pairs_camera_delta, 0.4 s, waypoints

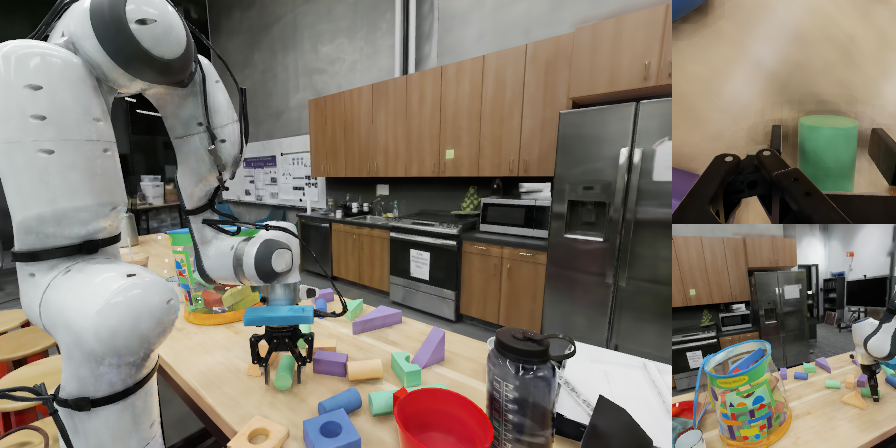R -115 340 709, 3 100 -5, -100 3 1, 66. Camera 452, -3 -99 -15

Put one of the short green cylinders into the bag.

rotation rx=+0.3 ry=+0.1 rz=+0.1 grip=-44
